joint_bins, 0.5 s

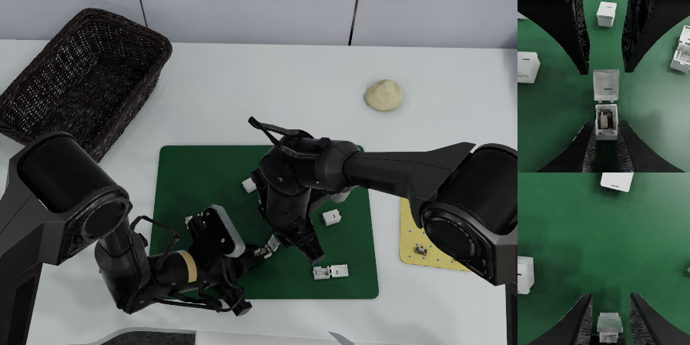R joints 48 117 -71 -3 48 108, 250 -32 40, 1 1 -100, -85 -53 -1, 27. L joints -45 122 -24 13 -58 5, 221 16 18, 40 -70 -59, -87 -49 -1, 15. Camera -120 -2 866, 50 1 -86, 1 -100 -1

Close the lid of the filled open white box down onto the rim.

128 128 127 128 128 128 69 128 128 128 128 127 128 30
